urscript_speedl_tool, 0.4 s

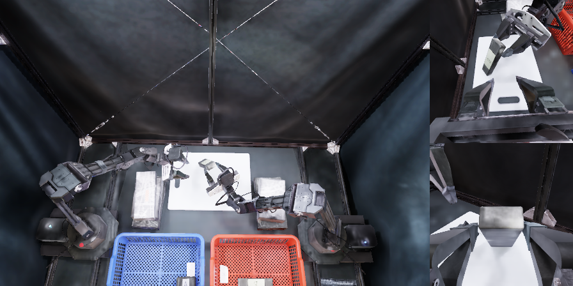R 14 1153 478, -54 17 82, 84 0 55, 42. L -91 1152 467, 77 63 -2, 0 -3 -100, 52. Camera 1255, 2 89 46, 100 -3 0

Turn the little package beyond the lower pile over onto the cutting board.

speedl(in_tool([-0.093, 0.002, -0.063, 0.00, -0.70, 0.01]), a=5) # right
rq_move(107) # right
speedl(in_tool([-0.028, 0.002, 0.037, -0.02, -0.16, 0.00]), a=5) # left
rq_move(31) # left
